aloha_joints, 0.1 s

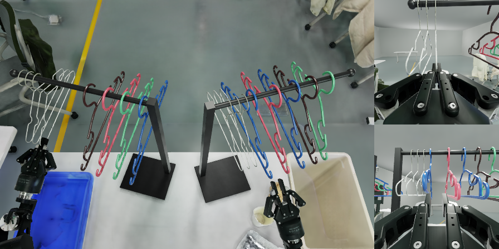R joints -7 -20 80 83 44 46 -22, 400 -289 400, 84 29 46, 33 -95 1, 22. L joints -22 41 -67 -54 -73 -26 29, 526 463 422, 96 -17 20, -18 -98 0, 3. Camera 159 -25 1223, 48 2 -88, 2 -100 -1
[-0.380, 0.712, -1.178, -0.939, -1.273, -0.446, 0.500, 0.04, -0.120, -0.354, 1.397, 1.445, 0.772, 0.795, -0.376, 0.25]

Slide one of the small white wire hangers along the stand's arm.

[-0.381, 0.714, -1.172, -0.939, -1.280, -0.449, 0.498, 0.00, -0.140, -0.324, 1.418, 1.483, 0.733, 0.765, -0.369, 0.25]
